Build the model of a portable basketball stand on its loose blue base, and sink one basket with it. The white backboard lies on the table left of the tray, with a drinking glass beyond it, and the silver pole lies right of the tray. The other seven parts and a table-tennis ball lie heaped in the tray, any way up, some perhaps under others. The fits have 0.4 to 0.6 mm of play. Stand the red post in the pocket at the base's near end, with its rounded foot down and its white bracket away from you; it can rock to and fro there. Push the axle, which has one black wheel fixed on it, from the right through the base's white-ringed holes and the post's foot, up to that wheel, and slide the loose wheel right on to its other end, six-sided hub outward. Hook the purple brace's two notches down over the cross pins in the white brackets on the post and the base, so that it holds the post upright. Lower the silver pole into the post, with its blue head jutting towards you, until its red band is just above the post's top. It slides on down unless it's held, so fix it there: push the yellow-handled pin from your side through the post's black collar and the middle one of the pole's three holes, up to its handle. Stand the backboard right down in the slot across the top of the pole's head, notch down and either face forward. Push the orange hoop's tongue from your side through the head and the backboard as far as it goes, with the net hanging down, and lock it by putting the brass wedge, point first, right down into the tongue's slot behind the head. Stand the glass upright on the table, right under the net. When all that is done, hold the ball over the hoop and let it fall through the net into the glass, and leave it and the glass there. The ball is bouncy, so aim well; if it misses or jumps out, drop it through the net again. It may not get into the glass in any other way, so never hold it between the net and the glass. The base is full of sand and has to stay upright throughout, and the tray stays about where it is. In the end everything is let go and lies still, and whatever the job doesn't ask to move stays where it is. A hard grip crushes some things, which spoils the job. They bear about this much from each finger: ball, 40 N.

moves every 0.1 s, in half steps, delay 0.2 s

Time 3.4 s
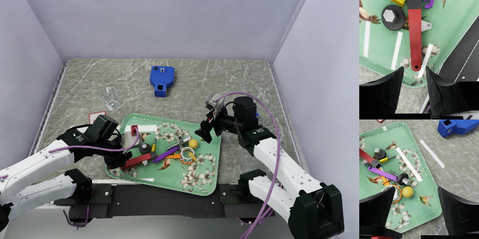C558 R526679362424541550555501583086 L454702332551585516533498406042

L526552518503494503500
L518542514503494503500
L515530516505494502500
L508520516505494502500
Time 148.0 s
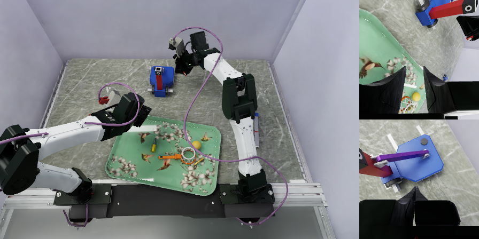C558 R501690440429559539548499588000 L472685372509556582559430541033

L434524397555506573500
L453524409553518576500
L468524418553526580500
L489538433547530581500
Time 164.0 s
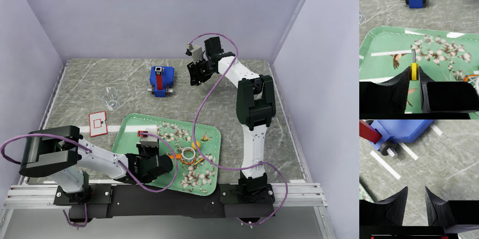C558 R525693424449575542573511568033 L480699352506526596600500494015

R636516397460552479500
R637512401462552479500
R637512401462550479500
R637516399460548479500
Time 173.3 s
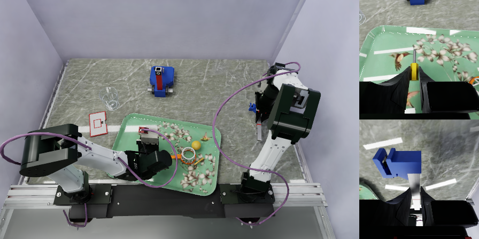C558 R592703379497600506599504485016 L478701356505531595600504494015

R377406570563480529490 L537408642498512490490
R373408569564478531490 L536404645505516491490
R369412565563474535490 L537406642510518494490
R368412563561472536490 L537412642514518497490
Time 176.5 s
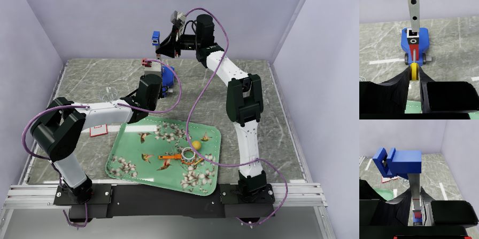C558 R483647428400502508509503600016 L483674407509527596600499491015

R492494497506498504490
R495496498
R495498498
hold
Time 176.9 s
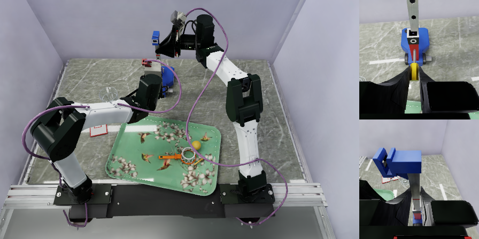C558 R482646428400501507507501600016 L483674407509527596600499491015

hold
hold
hold
hold
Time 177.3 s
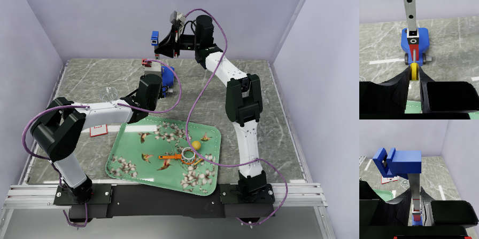C558 R481646427400500507507500600016 L483674407509527596600499491015

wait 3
R500502500
R499504498
R499506498499498498490
R499504498
hold
R499500498
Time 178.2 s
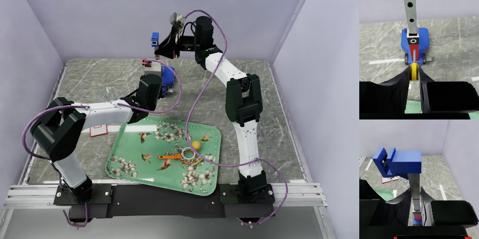C558 R481647427400500507507501600016 L483674407509527596600499491015

R499502498
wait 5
R500504500
R498504501
R498506501
R498508501
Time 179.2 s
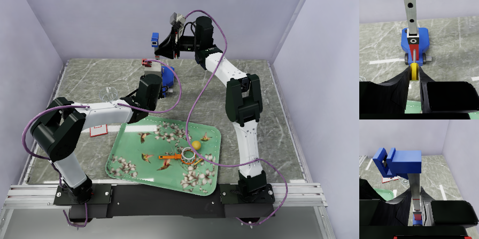C558 R481647427400501506506501600016 L483674407509527596600499491015

R498508501
R498510501
R498512501
R498514501
R498516501
R498516501
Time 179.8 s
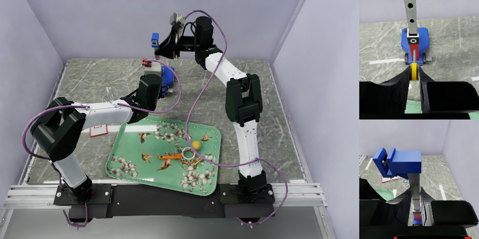C558 R481647427400501506506501600016 L483674407509527596600499491015

R498514501
R499512503
R499510503
R499510503
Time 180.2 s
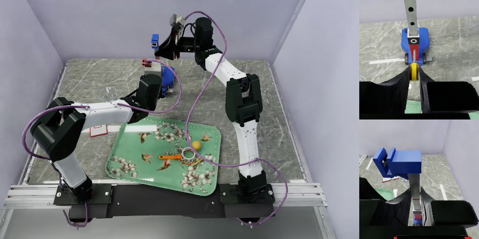C558 R481649427400501506506501600016 L482674407509527596600499491015

R499510503
R499510503
R499510503
R499506503
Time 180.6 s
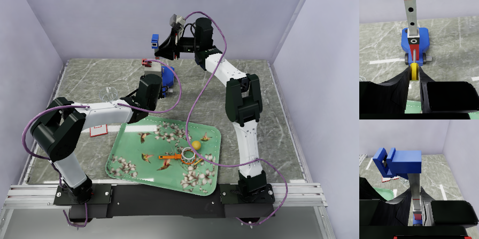C558 R481649427400501506506501600016 L482674407509527596600499491015

hold
R500492500
R499490498
R499492498
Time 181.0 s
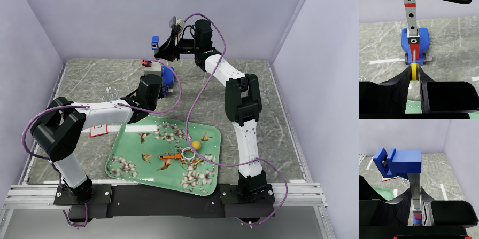C558 R481651427400501506506502600016 L482674407509527596600499491015

R500492500
R502494499
R502494499
R502494499
R502494499
R500506500500500500508
R501518502
R501524502
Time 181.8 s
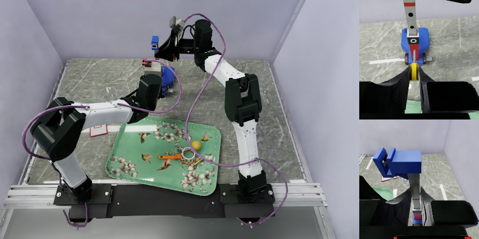C558 R481651427400501506506501600016 L482674407509527596600499491015

R501530502
R501532502
R501534504
R501534504
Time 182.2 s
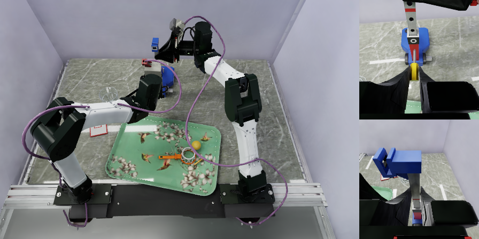C558 R481653427400501506506501600016 L482674407509527596600499491015

R500536504
R500540504
R500544506
R500546506
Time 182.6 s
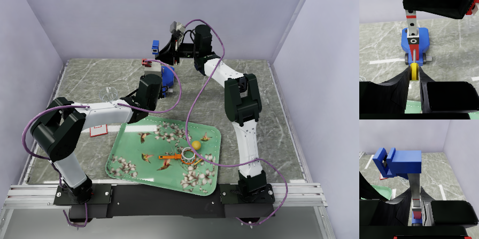C558 R481656426400500506506500600016 L482674407509527596600499491015

R500546506
R502546506
R502544506
R502540506
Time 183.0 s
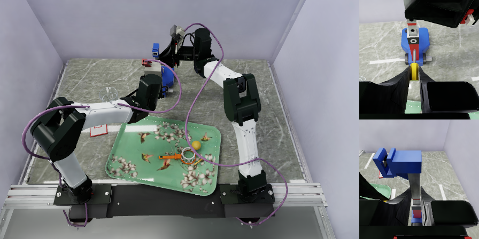C558 R481659426400500505505499600016 L482674407509527596600499491015

R502534506
R502526506
R502524506
R501522504
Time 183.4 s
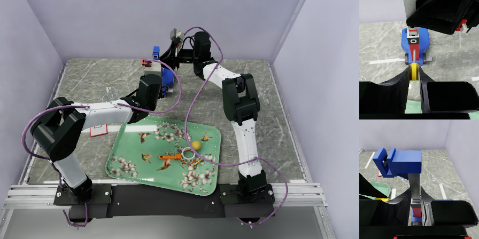C558 R481663426400500505505500600016 L482674407509527596600499491015

R501522504
R502522506
R502522506
R502520506
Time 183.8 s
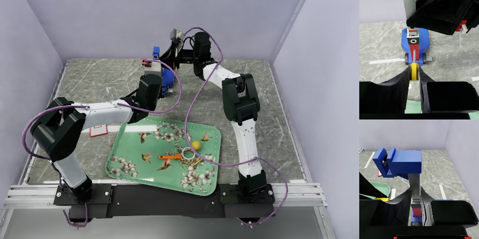C558 R481663426400500505505499600016 L482674407509527596600499491015

R502518506
R501510504
hold
R501494502
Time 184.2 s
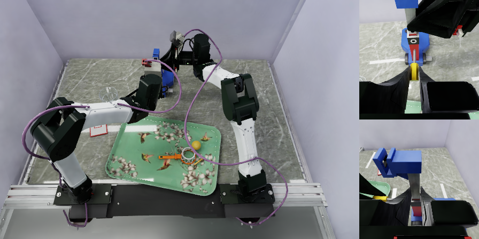C558 R481666427400501505505501600016 L482674407509527596600499491015

R501494502
R500494500
R500494500
R500496500
R502494499
R500496500
R500496500
R499496498
R500494500 L500500506
R500494500 L502500510500498500490
R502494499 L502500516
R500494500 L502502521500496500490
R500492500 L500506515
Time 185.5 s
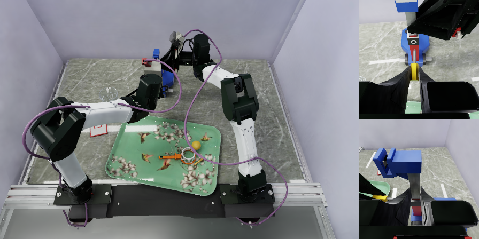C558 R481666427400501505505501600016 L483674408509527596600499491015

R500492500 L499508509
R500492500 L499506503
R500490500 L498504501
R500490500 L499504503
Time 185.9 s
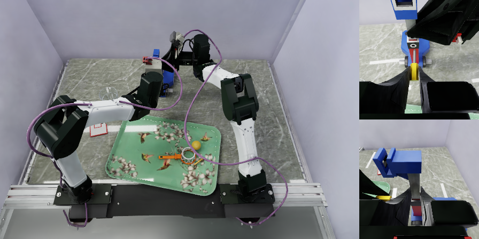C558 R481666427400501505505501600016 L483674410508526596600499492015

R500490500 L499504503
R500490500 L499504503
R500490500 L498504501
R499490498
R499490498
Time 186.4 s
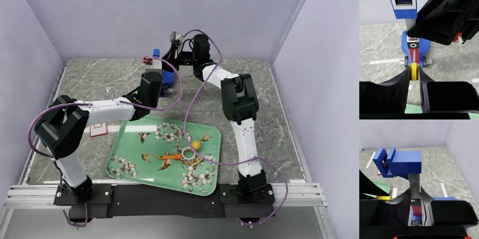C558 R481666427400501505505502600016 L483674410507527596600499493015

R500490500
R500492500
R500492500
R499492498
R500492500
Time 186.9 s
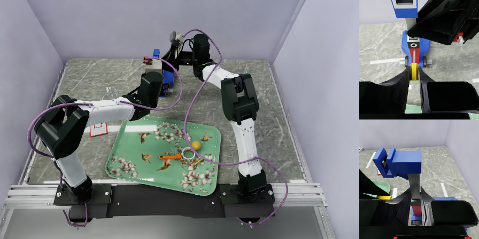C558 R481666427400502505505502600016 L483674410507527596600499493015

R500492500
R500492500
R500492500
R500492500 L499500503
R500492500 L498500505502498499490
R500492500 L498500507
R500492500 L499500509
R500492500 L501498508
R500494500 L502492510
R500496500 L505490507
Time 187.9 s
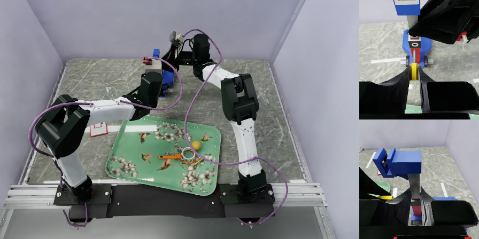C558 R481666427400501505505502600016 L482676411506528596600500494015

R500496500 L507488506
L507488506
L507488506
L506488504
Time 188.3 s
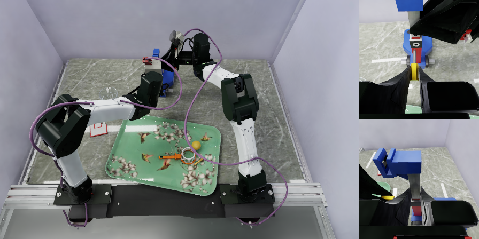C558 R481665427400501505505502600016 L482676411505528596600500494015

R500506500 L506490504
R500506500 L505494502
R500506500 L503496501
R500506500
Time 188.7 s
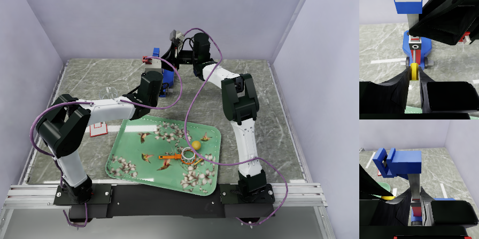C558 R481665427400501505505501600016 L482675412506526596600499494015

R500506500
R500506500
R500506500
R500506500
R500506500
R500506500
R500506500
R500506500 L500502500
R500506500 L501502502
R500506500 L501502504
R500506500 L500502506
R500506500 L501502508
R500506500 L501500508
R500506500 L502496510
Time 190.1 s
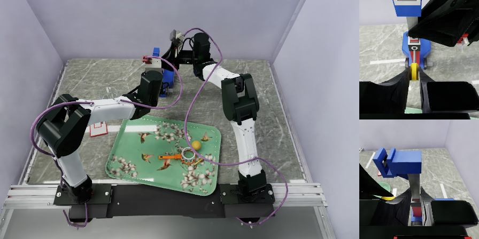C558 R481665427400501505505501600016 L482675412506526596600499494015

R500506500 L502494510
R500506500 L502496510
R500506500 L501498508
R500506500 L502500506
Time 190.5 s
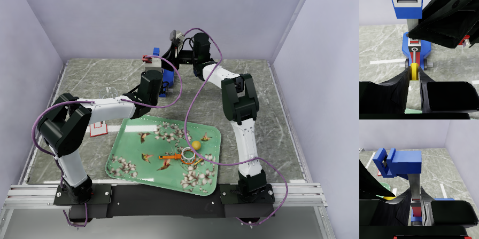C558 R481665427400501505505501600016 L482674413506526596600498494015

R500504500 L502498506
R502504499 L502498506
R502504499 L502498506
R500504500 L501498504
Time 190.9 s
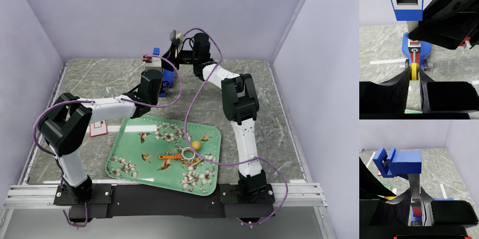C558 R481665427400501505505501600016 L482674413506526596600498494015

R500504500
hold
hold
hold
hold
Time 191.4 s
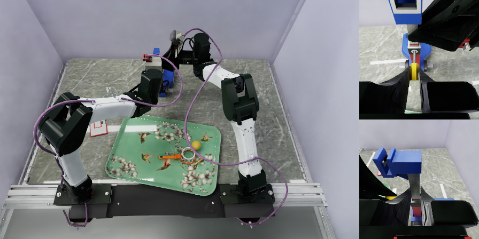C558 R481665427400501505505501600016 L483674414506526596600499494015

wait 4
R500506500 L501500502
R500506500 L499500503
R500506500 L500500504
R500508500 L500500504
R500508500 L500500504
R500510500 L498500507
R500510500 L498500507
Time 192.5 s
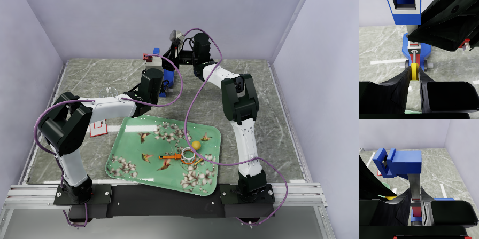C558 R481665427400501505505501600016 L483674414506526596600499494015

R500510500 L498498507
R499510498 L498500507
R499510498 L498500507
R499510498 L498498507
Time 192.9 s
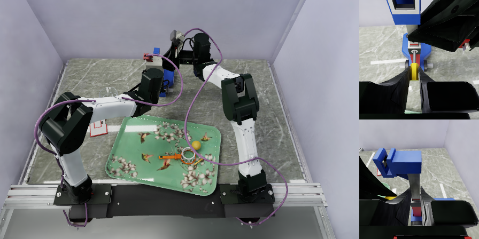C558 R481665427400501506506501600016 L483674414506526596600499494015

R499508498 L498498507
R499508498 L498498505
R499508498 L498500505
R499508498 L498500505
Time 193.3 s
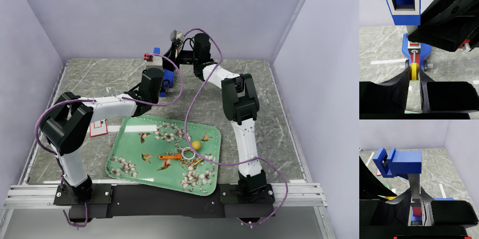C558 R481665427400500506506500600016 L483674415506526596600499494015

R499508498 L498498505
R499508498 L498498505
R499508498 L498498505
R499508498 L498498505
R499508498 L498500505
R499508498 L498498505
R499508498 L498498505
R499506498 L498498505
R499506498 L498500505
R499508498 L498500505
R499508498 L498498507
R499508498 L498498507
R499510498 L497498510
R499510498 L497498510
R500504500 L498500505
R499504498 L498500501
R499506498 L499500503
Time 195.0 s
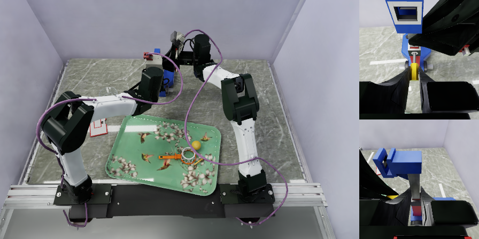C558 R482666427400501506506500600016 L483674416506526596600499494015

R499506498
R499506498
R499506498 L500500504
R499506498 L500500504
R499506498 L500500504
R499506498 L500500504
R499506498
R499504498
R499506498
R499506498
R499504498
R499506498
R499504498
R499504498
R499504498
R499504498
R499504498
R499504498 L500500506502500499508
R499504498 L501502508
R499504498 L501500514
L501498519
R499504498 L502496521
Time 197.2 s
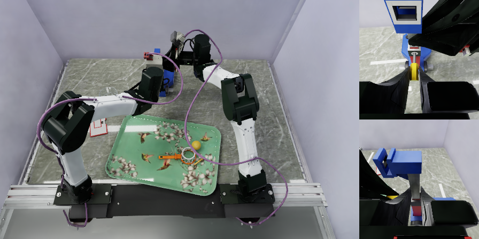C558 R482666427400500506506500600016 L483675416506526596600499494016

R500504500 L500494522
L501496514
L501496514
L503496512
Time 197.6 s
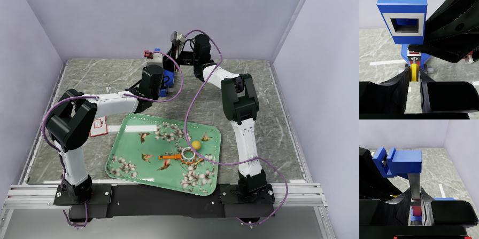C558 R482666427400500506506499600016 L483675419506526596600499494016

L502496510
L500496506
L501496504
L503496501
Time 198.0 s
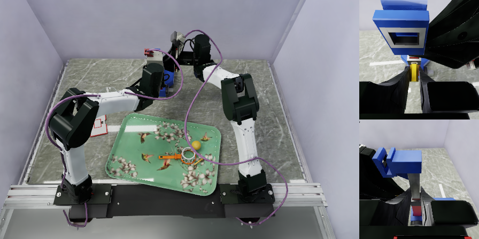C558 R482666427400500506506499600016 L483675422506525597600498494016

L502496499
L501496497
L500496496
L501496497
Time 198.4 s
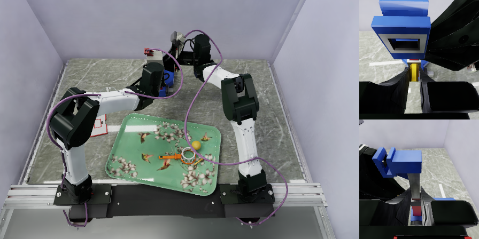C558 R482666427400500506506499600016 L483675422506525596600498494016

L501496497
L501496497
L501496497
L501496497
L501498497
L501498497
L501496497
hold
R500500500500500500515 L501496497503500501490
R498500501500500500515
R498494501503500501512
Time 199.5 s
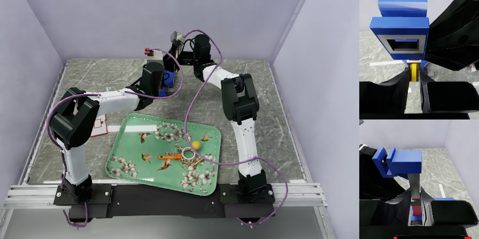C558 R482666427400501506506500600017 L483675422506526596600499494016

R498474501510500505500
R499476498509500505500
R499476498509500505500
R499476498508500503500
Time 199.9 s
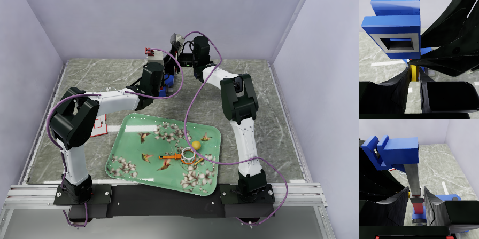C558 R482669427400502506506504600029 L483675422506526596600500493015

R506476498508498503500
R513476495508498503500
R534478493508496503500
R553478492508496503500
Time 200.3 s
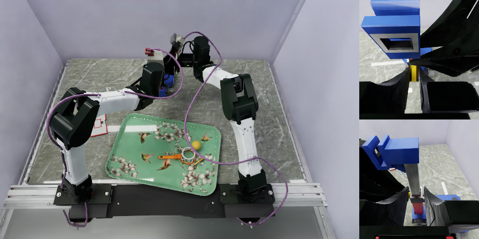C558 R482669427400502506506503600030 L483675422506526596600500493015

R569478490505496502500 L497498499501498497516
R575474488 L498498501501498497516
R564466488507496502500 L495498493499498498514
R549458489509498501500 L493494488
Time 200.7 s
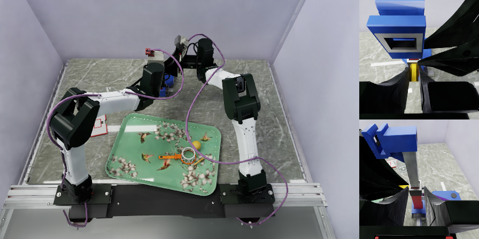C558 R488672427400502506506504600030 L484675422506525597600500493029

R532446500514502503500 L491502467
R524434508517506504500 L490504448493498503500
R522432513519508505500 L490504437491500504500
R523434515519508503500 L497504432491502504500
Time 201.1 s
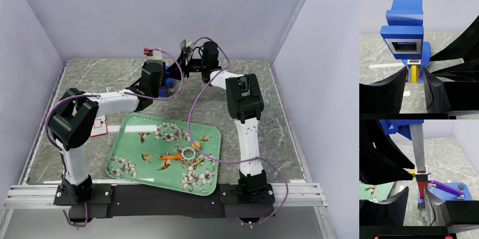C558 R491675424400503501502509600030 L483672422505522597600498495030

R524434516519508503500 L499510442490504506500
R522434517521508505500 L495520455488502507500
R522438517519508503500 L495530470487502510500
R514454514516506502500 L495540476485502510500
